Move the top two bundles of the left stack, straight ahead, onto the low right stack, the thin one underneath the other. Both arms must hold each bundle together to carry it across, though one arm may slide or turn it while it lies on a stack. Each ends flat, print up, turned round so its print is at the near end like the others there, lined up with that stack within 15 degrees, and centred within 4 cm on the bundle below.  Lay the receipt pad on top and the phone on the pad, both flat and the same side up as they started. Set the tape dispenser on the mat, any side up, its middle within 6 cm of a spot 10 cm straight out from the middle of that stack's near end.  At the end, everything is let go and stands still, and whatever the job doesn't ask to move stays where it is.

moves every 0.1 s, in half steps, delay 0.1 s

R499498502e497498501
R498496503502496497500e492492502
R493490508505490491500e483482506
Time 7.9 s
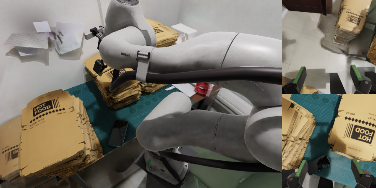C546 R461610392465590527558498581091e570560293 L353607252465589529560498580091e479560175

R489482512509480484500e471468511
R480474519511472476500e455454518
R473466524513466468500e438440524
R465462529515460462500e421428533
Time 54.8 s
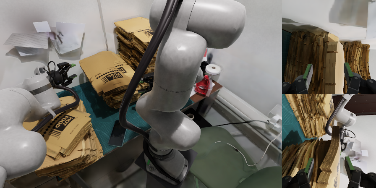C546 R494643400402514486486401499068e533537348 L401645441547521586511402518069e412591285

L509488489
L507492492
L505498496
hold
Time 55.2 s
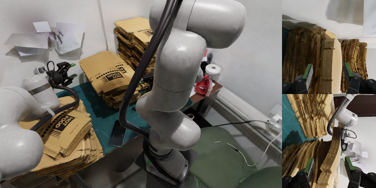C546 R495643400402514485486401498068e533537348 L402643440548520586509402518069e412589284

L499504502
L496504502
L497502505
L497502505
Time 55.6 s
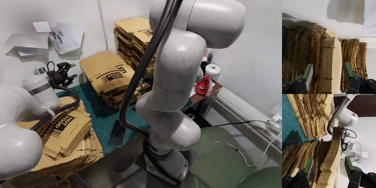C546 R495643400402514485486401498068e533537348 L402643439548520586508402518069e412588284

L497502505
L497502505
L497502505
L497502505
L497502505
L497502505
L497502505
L497502505
L497502505
L497502505
L498504503
L498504503
hold
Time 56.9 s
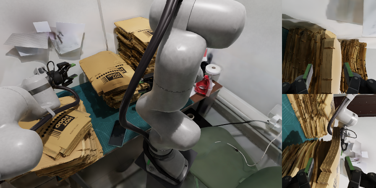C546 R495643400402515485486401498068e533537348 L402643440547520586509402518069e412589284

hold
hold
hold
hold
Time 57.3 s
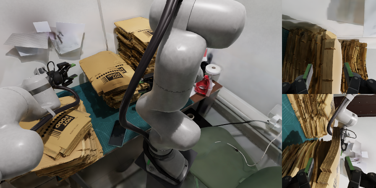C546 R495643400402515485486401498068e533537348 L401644440547520586509402518069e412589284

hold
R490500497500500496482 L513500482500500500486
R483502493501502489482 L524502466498500499486
R475502491503502483467 L536502449500500500474
R468504487503504479483 L548498435497500501487
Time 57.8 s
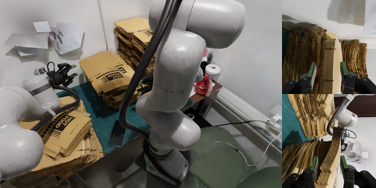C546 R494644400403517484483402497042e530536346 L402645439547519586508402517048e412587283

R462502485502506476468 L555492423497500501474
R460502486501508473483 L557486417497500501486
R460502486501510473467 L557486413497500501473
R461504487503510474482 L556490410497500501486
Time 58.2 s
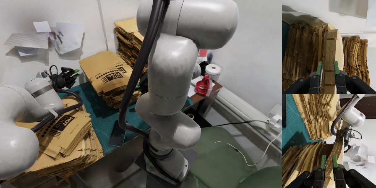C546 R490644398405527484474404495016e523535340 L407645433547519587508402517027e414580281

R470504492502510480484 L557492408497500501474
R480504495501510489500 L557494408496502502487
R486504501501510494500 L545492425496502502488
R491504504499510497500 L534490441
